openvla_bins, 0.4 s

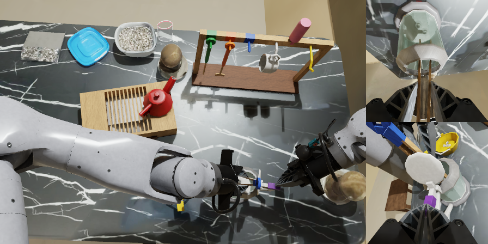R 248 160 702, -67 55 50, 3 -65 76, 0. L 168 153 697, 71 21 67, 10 -98 20, 19. Camera 854, 4 -30 -95

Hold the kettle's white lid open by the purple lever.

128 128 128 128 128 128 0 128 129 136 128 128 128 57
